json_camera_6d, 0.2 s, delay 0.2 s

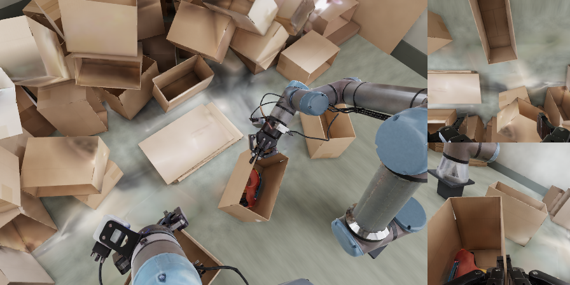R 144 68 998, -52 85 12, -85 -50 -15, 3. L -140 185 581, -31 5 95, -80 53 -28, 88. Camera 1127, 0 -46 -89
{"right": {"position": [0.144, 0.068, 0.998], "rotation": [0.066, 0.178, -0.982, -0.854, -0.498, -0.148], "gripper": 0.003}, "left": {"position": [-0.140, 0.185, 0.581], "rotation": [0.522, 0.844, 0.125, -0.796, 0.535, -0.283], "gripper": 0.088}}

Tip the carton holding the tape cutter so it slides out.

{"right": {"position": [0.153, 0.058, 0.991], "rotation": [0.565, 0.176, -0.806, -0.749, -0.301, -0.590], "gripper": 0.000}, "left": {"position": [-0.140, 0.185, 0.581], "rotation": [0.522, 0.844, 0.125, -0.796, 0.535, -0.283], "gripper": 0.088}}
